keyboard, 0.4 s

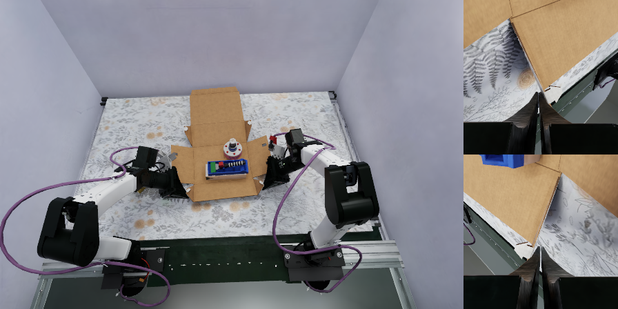R 117 853 390, -66 75 0, 74 65 18, 0. L -173 852 355, 67 72 18, 73 -68 0, 0. Camera 913, 0 85 53, 100 1 0

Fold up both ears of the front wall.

L> f1
